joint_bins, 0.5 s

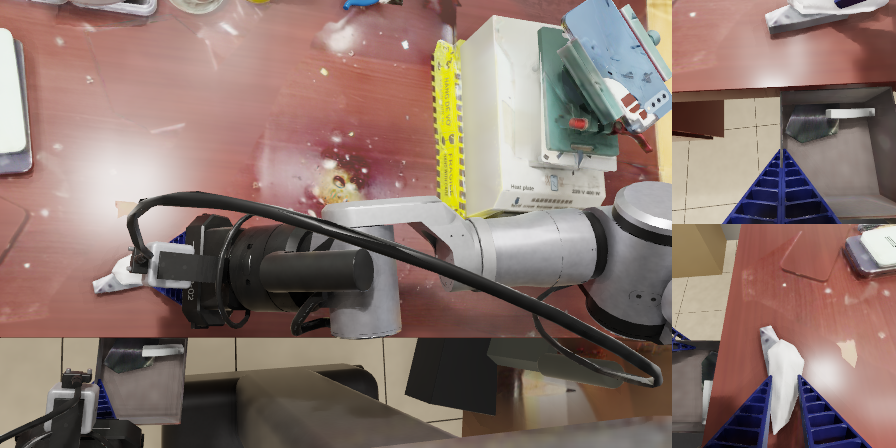R joints -52 -12 85 -87 -34 36 -79, 200 219 23, 4 71 -70, 100 -6 0, 26. L joints 59 26 -13 -112 15 4 92, 64 285 -26, 62 -6 -78, -9 -100 0, 2. Camera 154 199 710, 14 -29 -95, -4 -96 28

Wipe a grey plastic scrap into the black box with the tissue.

127 128 130 126 126 129 126 39 128 128 128 128 128 128 128 0
